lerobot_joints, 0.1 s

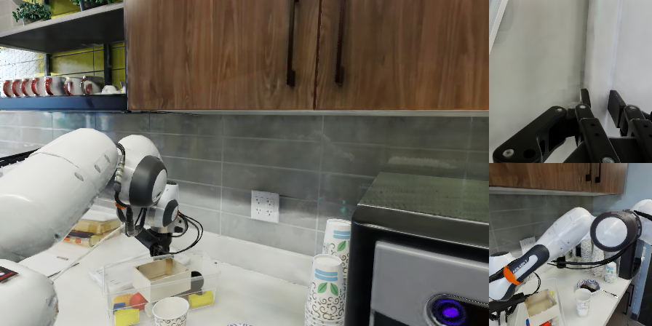R joints 20 60 14 -72 -7 136 39, 657 416 24, 2 16 -99, 13 98 17, 25. Camera -65 -410 559, 84 53 -12, 54 -84 3
{"j1.pos": 19.9, "j2.pos": 59.6, "j3.pos": 14.4, "j4.pos": -72.0, "j5.pos": -7.1, "j6.pos": 136.2, "j7.pos": 39.0, "grip.pos": 28}

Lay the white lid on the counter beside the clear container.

{"j1.pos": 17.2, "j2.pos": 60.5, "j3.pos": 17.1, "j4.pos": -72.9, "j5.pos": -5.2, "j6.pos": 139.6, "j7.pos": 35.6, "grip.pos": 0}
